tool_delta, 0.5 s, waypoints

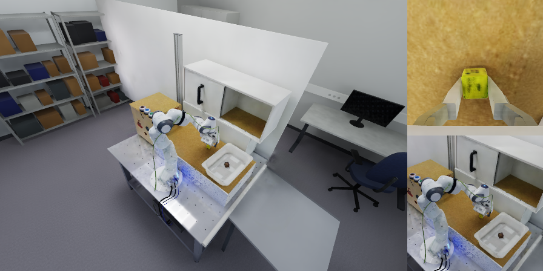R 123 1218 1249, 1 100 0, 85 -1 -52, 37. Camera 1257, 4 66 75, 100 -6 0

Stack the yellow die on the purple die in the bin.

R470567391501499477463
